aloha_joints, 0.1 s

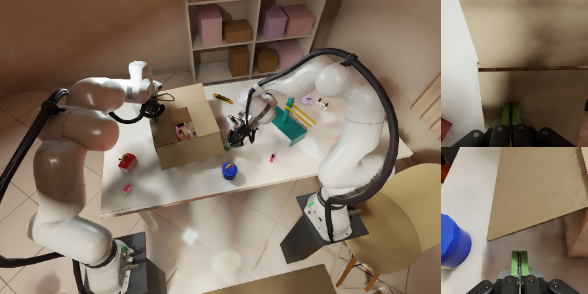R joints -6 31 32 -129 61 141 -124, 408 -121 51, -26 72 -65, 97 16 -20, 0. L joints -32 29 11 -100 -6 129 -22, 613 225 141, 0 1 -100, 9 -100 0, 0. Camera -306 84 1084, 57 -13 -81, -23 -97 0
[-0.558, 0.509, 0.185, -1.745, -0.108, 2.247, -0.382, 0.00, -0.104, 0.545, 0.564, -2.245, 1.063, 2.454, -2.161, 0.00]

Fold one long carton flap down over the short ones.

[-0.558, 0.512, 0.183, -1.746, -0.110, 2.246, -0.376, 0.00, -0.120, 0.557, 0.601, -2.259, 1.111, 2.468, -2.220, 0.00]
